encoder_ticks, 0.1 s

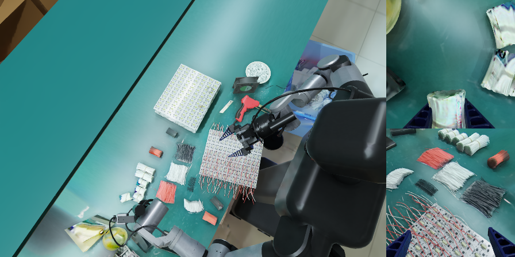R joints -16 -58 55 -139 -9 35 -61, 278 -8 174, 48 72 -50, 83 -56 0, 80. L joints -33 42 -10 -71 31 75 50, 471 428 63, 31 20 -93, 54 -84 0, 32. Camera 314 228 1143, 13 -24 -96, -87 -49 0
1861,1391,2677,471,1940,2451,1355,80,1674,2531,1932,1241,2404,2905,2617,32

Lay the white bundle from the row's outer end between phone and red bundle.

1861,1391,2677,471,1940,2451,1355,80,1756,2555,1945,1120,2419,2925,2613,0
